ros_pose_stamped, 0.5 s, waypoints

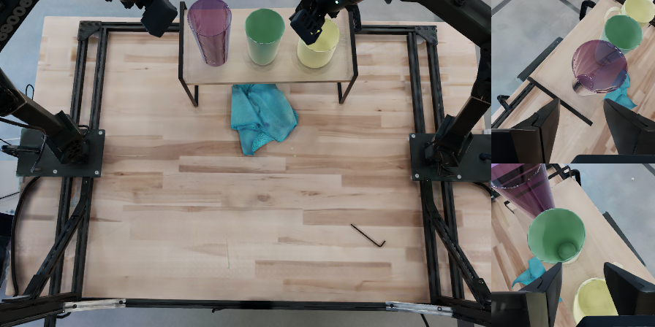R 217 -78 314, 22 52 -82, 86 -51 -9, 38. L 203 180 364, 27 -48 -83, -80 -59 9, 39. Camera -263 23 1019, 23 0 -97, 1 -100 0
right_pose: {position: {x: 0.2171, y: -0.0781, z: 0.3140}, orientation: {x: -0.836, y: -0.461, z: -0.235, w: 0.184}}
right_gripper: {position: 0.0383}
left_pose: {position: {x: 0.2032, y: 0.1798, z: 0.3640}, orientation: {x: 0.861, y: -0.420, z: 0.235, w: 0.165}}
left_gripper: {position: 0.0392}

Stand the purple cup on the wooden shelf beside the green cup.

finished: true
